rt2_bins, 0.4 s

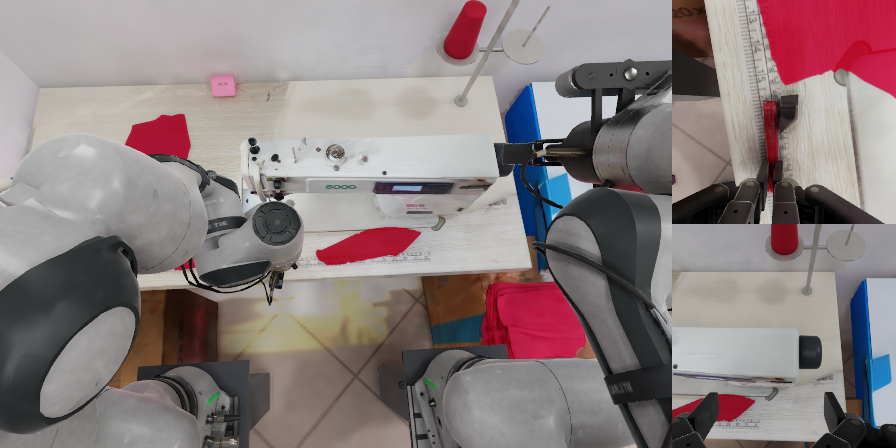R 349 -332 399, 47 2 -88, 2 -100 -1, 89. L 281 88 18, 5 9 -100, 99 -16 4, 9. Camera 79 2 926, 31 -5 -95, -6 -100 4

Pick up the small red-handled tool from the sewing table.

0 128 128 128 128 128 128 1 128 128 128 128 128 128 255
